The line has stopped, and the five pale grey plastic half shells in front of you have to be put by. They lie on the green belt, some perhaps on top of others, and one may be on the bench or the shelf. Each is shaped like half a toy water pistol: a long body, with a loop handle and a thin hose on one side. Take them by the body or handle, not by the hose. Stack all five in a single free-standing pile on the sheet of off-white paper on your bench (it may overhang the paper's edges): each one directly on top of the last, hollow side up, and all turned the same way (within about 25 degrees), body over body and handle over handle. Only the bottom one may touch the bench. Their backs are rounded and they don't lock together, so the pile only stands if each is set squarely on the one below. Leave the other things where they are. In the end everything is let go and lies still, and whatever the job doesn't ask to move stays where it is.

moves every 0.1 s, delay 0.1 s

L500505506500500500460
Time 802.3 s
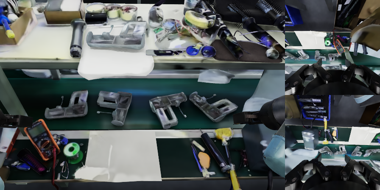C547 R588635349499588548400500497087 L408636343500587549400501498088

L501511512500500501460
L502526529500499502460
L503536540500499503472
L504548553500499503488
L504551556500499504495
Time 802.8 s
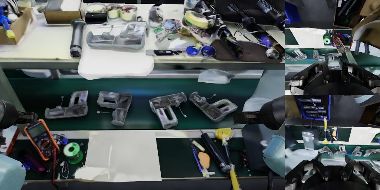C547 R588635349499588548400500497087 L409646355498587549400499497044

L504554559500499504500
L504554558500499504500
L504554558500499504500
L504554559500499504500
L504553559500499504500
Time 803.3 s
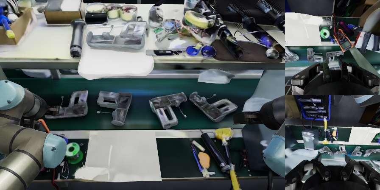C547 R588635349499588548400500497087 L411670381492587549400493496041

L504552559500498503500
L503554557500498503500
L502556557500498503500
L501558555500497503500
L500559554500497502500
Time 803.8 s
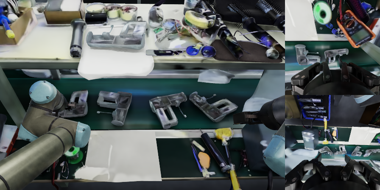C547 R588635349499588548400500497087 L413695408486586549401488493041

L498559552499496500500
L496559552498495499500
L492556554494495497500
L488555556491495496500
L480543557484498492500
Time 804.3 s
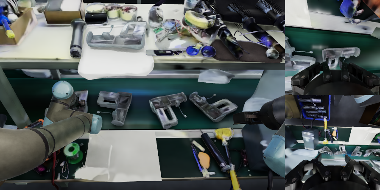C547 R588635349499588548400500497087 L412722432484588544402488487041

L474534555478500490500
L473518545478503490500
L478513533481503492500
L485506519487503494500
L490504513491502496500
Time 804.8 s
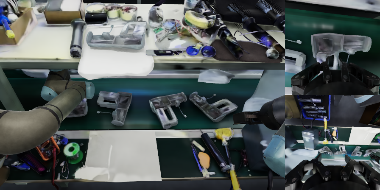C547 R588635349499588548400500497087 L402733453496599516400498490041

L495503505496501498500
L498502502
hold
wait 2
L499508500
L497516500500499500500
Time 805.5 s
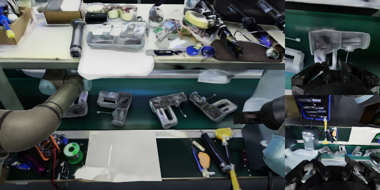C547 R588635349499588548400500497087 L400734455499599510400500492041

L497524501
L498527501
L499522501
L499516501
L499507500
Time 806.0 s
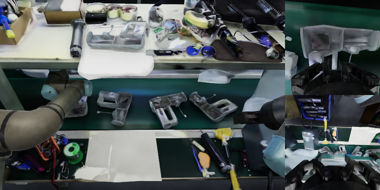C547 R588635349499588548400500497087 L399743456499599510400500491041

L500504500
hold
hold
L500499500500500500460
L500499500500500500460
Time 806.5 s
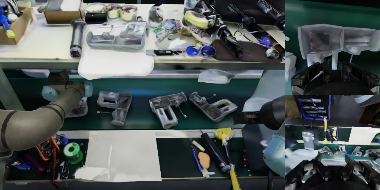C547 R588635349499588548400500497087 L399745456499599510400500491041

L500499500500500500461
L500499500500500500477
L501492500500500500481
L502485500501500500481
L517474493507501499481
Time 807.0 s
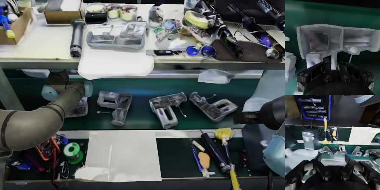C547 R588635349499588548400500497087 L399744456499600510400500491019

L533468485512503497490
L553468475518506496490
L561469472521507495490
L567473469522508497490
L566473469519509499490
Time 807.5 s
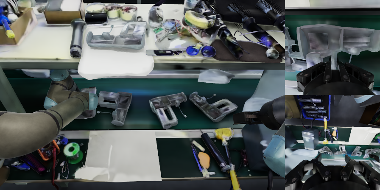C547 R588635349499588548400500497087 L418731447506594532400506498019

L566475470514513504490
L567475469509516507490
L567480467503520512490
L567484465500521515490
L564493460495521516490
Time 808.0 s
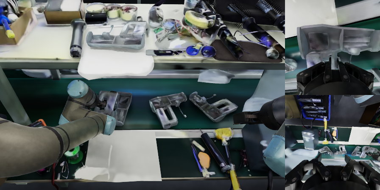C547 R588635349499588548400500497087 L448721432507589546403496523019

L562499455493520515490
L555505448490516511490
L551508443489513508490
L543510438488507503490
L539511434488504501490
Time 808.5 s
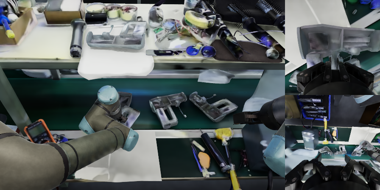C547 R588635349499588548400500497087 L474722409501595532414484549019

L531512431488500498490
L526513430488499497490
L518512439489498496490
L513510449490498497490
L508507466494498498490
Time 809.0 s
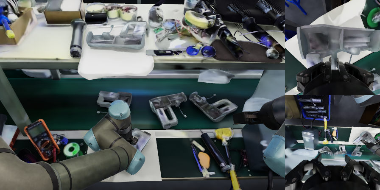C547 R588635349499588548400500497087 L486728380504599514414496551019

L506504477496498499490
L503501490
L501500496
hold
hold
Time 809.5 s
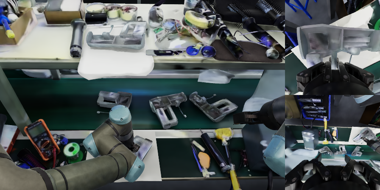C547 R588635349499588548400500497087 L488729372505599509413500549019

hold
L500506499499501499490
L500512499
L500517499
L500516500
L500512500
L500509500
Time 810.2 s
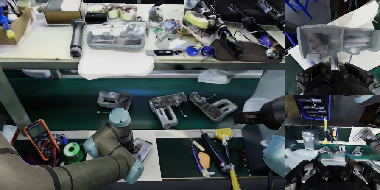C547 R588635349499588548400500497087 L488734372506599508413501550019

L499505499
L499503500
hold
hold
hold
L500500500500500500522
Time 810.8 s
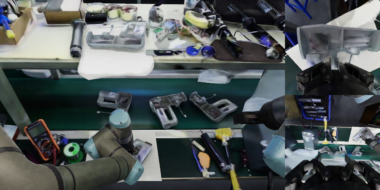C547 R588635349499588548400500497087 L488736371506600508413501550019

L500501500500500500522
L500500500500500500522
L500500500500500500513
L500493499
L499486499
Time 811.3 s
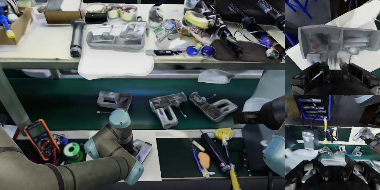C547 R588635349499588548400500497087 L488736371506600508413501550041

L498474500500499500500
L497467501500498500500
L491471517501487501500
L485479532502476502500
L477494553504463503500
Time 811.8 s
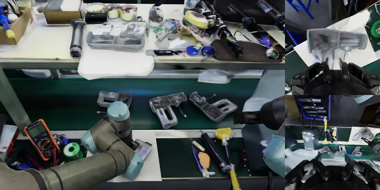C547 R588635349499588548400500497087 L486725375504600509409500542042

L473502562504457503500
L472511568506453503500
L472514568507453503500
L473516567509453502500
L472516568509453501500
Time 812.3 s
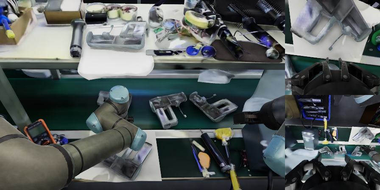C547 R588635349499588548400500497087 L474727403491598516404495474042

L474512568509453500500
L474509569508454499500
L476505567504455498500
L477504566501457496500
L483504556498464496500
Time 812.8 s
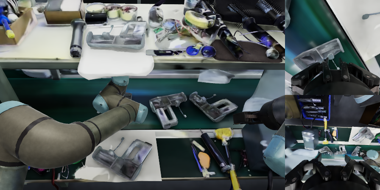C547 R588635349499588548400500497087 L463731435479597516446502416042

L487506547497470496500
L493506530497481498500
L495504520498487499500
L498503507499495500500
L499502503
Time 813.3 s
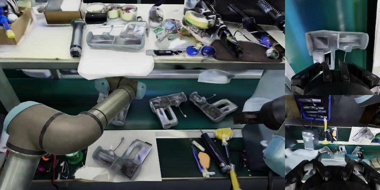C547 R588635349499588548400500497087 L458733452479598505480501402042

hold
hold
L498510500
L496518501
L494526502
L494529502
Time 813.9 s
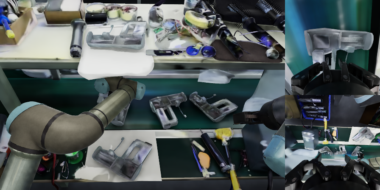C547 R588635349499588548400500497087 L457737453479598504481501402042

L495524501
L497516500
L498507499
L499504499
hold
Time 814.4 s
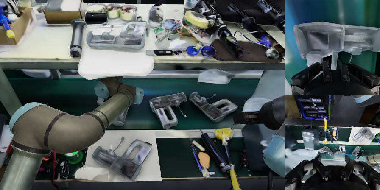C547 R588635349499588548400500497087 L456745453479598504481500402042

hold
hold
L500500500500500500460
L500499500500500500460
L500499500500500500461
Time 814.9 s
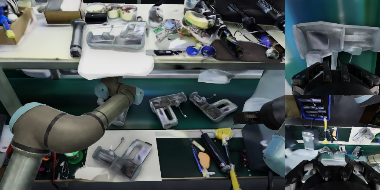C547 R588635349499588548400500497087 L456745453479598504481500402032

L500499500500500500477
L500492500500501500481
L500486500500501500481
L505471495499513503481
L510460490498524506490
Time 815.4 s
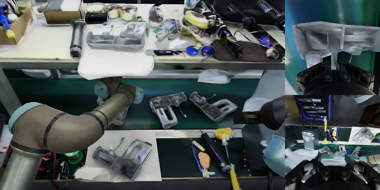C547 R588635349499588548400500497087 L456742452479598504479500402019

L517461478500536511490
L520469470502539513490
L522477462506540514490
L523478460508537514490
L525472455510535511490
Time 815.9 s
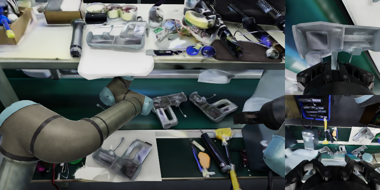C547 R588635349499588548400500497087 L463729440468592521432493427019

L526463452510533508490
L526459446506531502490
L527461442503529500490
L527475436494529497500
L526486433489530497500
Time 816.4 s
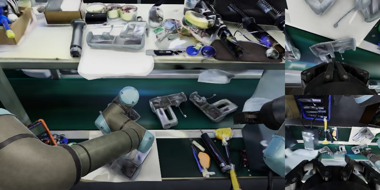C547 R588635349499588548400500497087 L474714416479587544405493469000

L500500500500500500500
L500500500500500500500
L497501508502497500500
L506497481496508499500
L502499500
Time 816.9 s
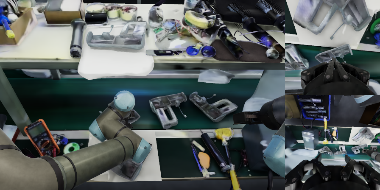C547 R588635349499588548400500497087 L477713407486590542402493483000

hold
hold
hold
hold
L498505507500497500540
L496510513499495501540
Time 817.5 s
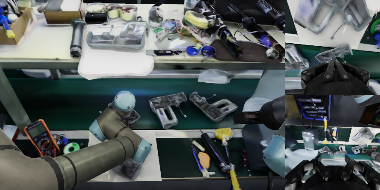C547 R588635349499588548400500497087 L478713407486590542402493483001

L489522532497486503540
L485529545495480505526
L480535559493473505513
L479535561492472504500
L483526546489476500500
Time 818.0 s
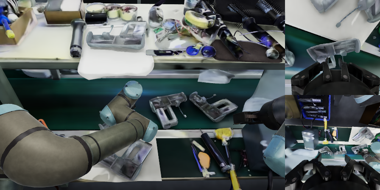C547 R588635349499588548400500497087 L473724425471591530411485458041

L488517528487482497500
L494507509489491495500
L496505504492495496500
L499502499496499498500
hold
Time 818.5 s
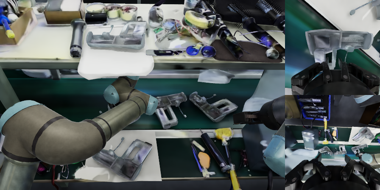C547 R588635349499588548400500497087 L469730435470595509421481442041

hold
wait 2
L497508500
L494516501
L491526502
L489529502
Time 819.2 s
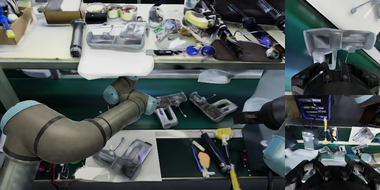C547 R588635349499588548400500497087 L468733435471595508421480443041

L491524501
L494516501
L497507501
L498503500
hold
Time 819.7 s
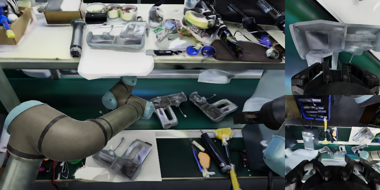C547 R588635349499588548400500497087 L465741436471595508421480443041

hold
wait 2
L499499500501500500460
L500499501501500500460
L500498501500500500461
L501498501500500500477
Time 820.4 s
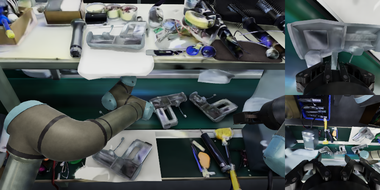C547 R588635349499588548400500497087 L465741436470595508421480442021

L500492499500500500481
L499487499501501500481
L500478494504507495481
L501477489507514490490
L502478481510521486490
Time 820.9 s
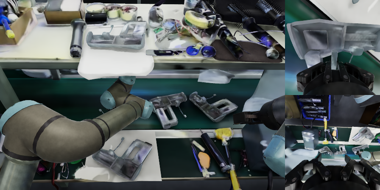C547 R588635349499588548400500497087 L465736434474596512417484446019

L502481478512525485490
L513476471511528486490
L525468466510529486490
L542469458506533496490
L550476452505537504490
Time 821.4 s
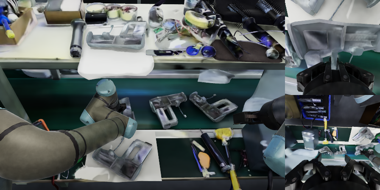C547 R588635349499588548400500497087 L470725422505595532402510484019

L548483442502537511490
L538486435499534511490
L524491428496528507490
L516495426494524503490
L508500434494518499490
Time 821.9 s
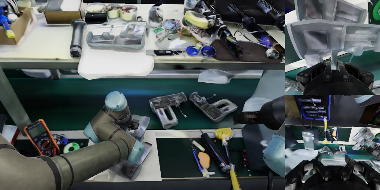C547 R588635349499588548400500497087 L487719393510596527407499536019

L507503444495514498490
L503504463497509497490
L502503475498506498490
L502500490
L502500496
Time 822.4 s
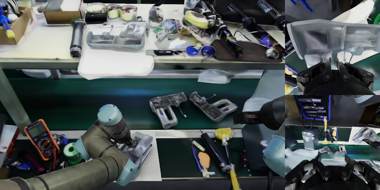C547 R588635349499588548400500497087 L489720374517597519415504552019

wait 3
L501504500
L501509500499500499490
L500515499
L499517499
L499515499
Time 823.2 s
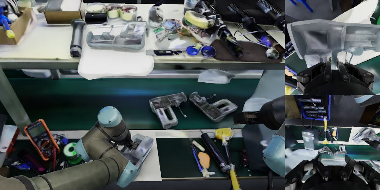C547 R588635349499588548400500497087 L490723373518597518415506552019

L499513500
L499509500
L499507500
L499503500
L499502500
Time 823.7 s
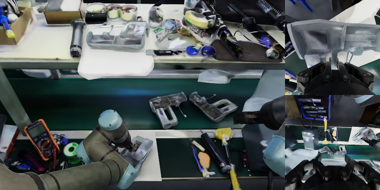C547 R588635349499588548400500497087 L490727373518597518415506552019

hold
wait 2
L499501499500500500522
L499501499500500500522
L500501500500500500522
L500500500500500500513
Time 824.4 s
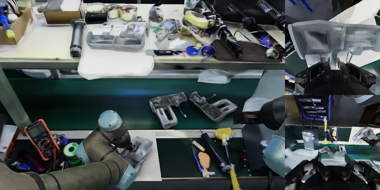C547 R588635349499588548400500497087 L489728373518597518415506552035

L499492499
L497485497
L497474498501501500500
L498468499
L511470516504509500500
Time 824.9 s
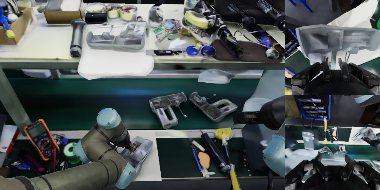C547 R588635349499588548400500497087 L489722372517597518415505553041

L523477531507516500500
L538489550510525501500
L544496557512527502500
L547509562512535505500
L544518559512540508500
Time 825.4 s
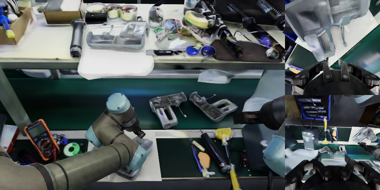C547 R588635349499588548400500497087 L502715390523594524436496577041

L539530553510548512500
L534536548507551514500
L528535542503552515500
L525531539501551515500
L523523537498551514500
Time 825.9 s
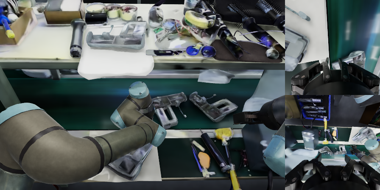C547 R588635349499588548400500497087 L519728413521596518510480597041

L522518537497551513500
L521509536495549511500
L520506534494548509500
L517501530493540507500
L515500525493534505500
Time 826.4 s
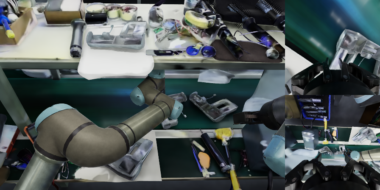C547 R588635349499588548400500497087 L529733429510599499579493561041

L510499516495522504500
L506500510497515502500
L502501504499506501500
L501501502
hold
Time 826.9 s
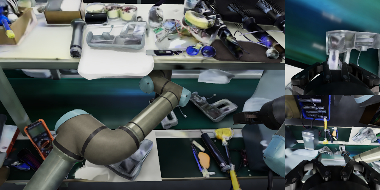C547 R588635349499588548400500497087 L532733435504599491593500536041

hold
hold
L500509499499500501527
L501517499499500501527
L501526498499500501525
L502528497500500500511
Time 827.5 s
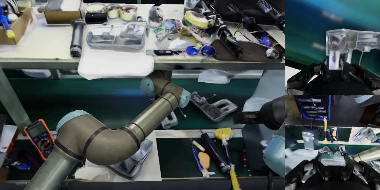C547 R588635349499588548400500497087 L532737435503599490593501536062

L502524496
L502516497
L501507499
L501504499
hold
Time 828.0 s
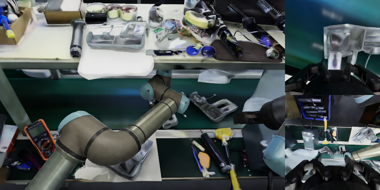C547 R588635349499588548400500497087 L532744434503599490593501536067

hold
hold
hold
L501500499500500500460
L500500500500500500460
L500499500500500500460
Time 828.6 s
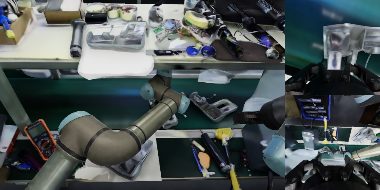C547 R588635349499588548400500497087 L532745434503599490593501536057

L500499500500500500460
L500492500500499500460
L500485500501498500460
L499473497502486496460
L498466494504475492490
